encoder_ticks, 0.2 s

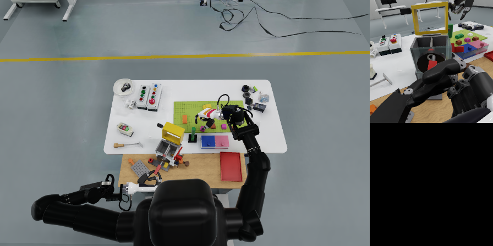R joints 69 -21 38 43 -113 43 36, 495 -110 204, -50 57 -65, 75 66 1, 39, tips -71 107 181, -80 174 201, -69 120 145, -87 120 134, -108 124 126. L joints -58 74 21 -124 -116 12 37, 239 125 186, 87 -34 -37, -40 -91 -9, 15, tips -1 145 169, 5 186 182, 17 143 132, 32 153 122, 53 161 116. Camera 17 -17 1193, 45 -1 -89, -1 -100 0
2837,1812,2484,2540,762,2536,2458,39,-71,107,181,-80,174,201,-69,120,145,-87,120,134,-108,124,126,1385,2889,2291,636,731,2182,2464,15,-1,145,169,5,186,182,17,143,132,32,153,122,53,161,116

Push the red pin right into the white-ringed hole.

2837,1812,2484,2540,762,2536,2458,37,-71,107,181,-80,175,201,-69,120,145,-87,120,134,-108,124,126,1440,2874,2259,647,676,2184,2474,5,-1,145,169,5,186,182,17,143,132,32,153,122,53,161,116
